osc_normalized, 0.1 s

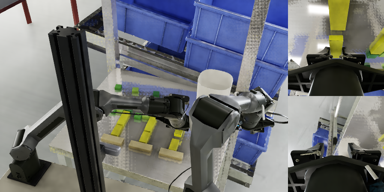R 311 -375 105, 40 9 -91, -22 98 0, 53. L 329 -152 33, 54 -1 -84, -3 100 -3, 27. Camera -555 -334 887, 74 27 -62, 34 -94 -1

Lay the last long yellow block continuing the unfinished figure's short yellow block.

[0.000, 0.000, 0.000, 0.000, 0.000, 0.000, -0.27, -0.006, 0.001, 0.001, 0.000, 0.000, 0.000, 0.65]
